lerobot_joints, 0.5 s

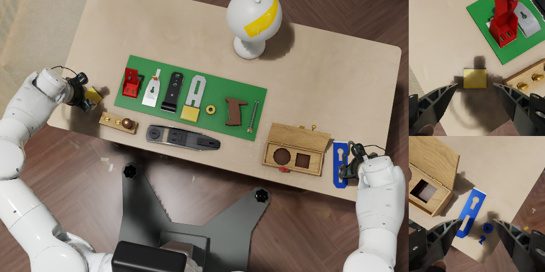R joints 16 -19 -50 -68 59 27 35, 445 -525 81, 30 1 -96, 54 -83 16, 67. L joints -8 -39 53 -62 -81 26 -33, 497 407 45, 22 -15 -96, -57 -82 0, 69. Camera 163 -93 1413, 20 5 -98, 20 -98 -1
{"right_j1.pos": 15.5, "right_j2.pos": -19.0, "right_j3.pos": -49.7, "right_j4.pos": -68.1, "right_j5.pos": 58.5, "right_j6.pos": 26.8, "right_j7.pos": 35.0, "right_grip.pos": 80, "left_j1.pos": -8.3, "left_j2.pos": -39.1, "left_j3.pos": 53.3, "left_j4.pos": -62.2, "left_j5.pos": -81.4, "left_j6.pos": 26.3, "left_j7.pos": -32.6, "left_grip.pos": 82}

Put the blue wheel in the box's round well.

{"right_j1.pos": 5.2, "right_j2.pos": -21.1, "right_j3.pos": -42.8, "right_j4.pos": -56.5, "right_j5.pos": 69.9, "right_j6.pos": 33.2, "right_j7.pos": 35.3, "right_grip.pos": 80, "left_j1.pos": -8.3, "left_j2.pos": -39.1, "left_j3.pos": 53.3, "left_j4.pos": -62.2, "left_j5.pos": -81.4, "left_j6.pos": 26.3, "left_j7.pos": -32.6, "left_grip.pos": 83}
